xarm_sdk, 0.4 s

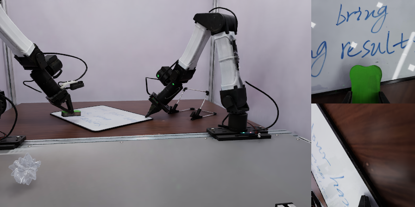R 278 -120 16, 19 66 -73, -15 -71 -68, 0. L 239 199 56, 21 -53 -83, -90 -43 5, 30. Camera -802 14 270, 97 -15 -18, -15 -99 0
right.set_servo_cartesian([277.7, -120.0, 16.4, -136.8, -1.8, -14.0])
right.set_gripper_position(0)
left.set_servo_cartesian([238.9, 199.2, 56.2, 176.6, -34.2, -62.4])
left.set_gripper_position(272)

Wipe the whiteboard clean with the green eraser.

right.set_servo_cartesian([270.1, -129.4, -1.3, -140.5, 0.4, -14.9])
left.set_servo_cartesian([239.7, 147.4, 62.1, 179.1, -35.7, -58.4])
left.set_gripper_position(0)
